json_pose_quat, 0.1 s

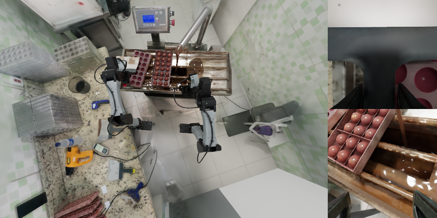R 288 -112 308, 53 54 -65, 44 -84 -32, 64. L 348 309 262, 36 4 -93, 2 -100 -4, 34. Camera 36 -21 1075, 11 5 -99, 7 -100 -4
{"right": {"position": [0.288, -0.112, 0.308], "rotation": [0.239, -0.896, -0.157, -0.340], "gripper": 0.064}, "left": {"position": [0.348, 0.309, 0.262], "rotation": [0.021, -0.983, -0.009, -0.185], "gripper": 0.034}}

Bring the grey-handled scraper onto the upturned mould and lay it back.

{"left": {"position": [0.351, 0.375, 0.285], "rotation": [0.012, -0.967, 0.050, -0.250], "gripper": 0.028}}
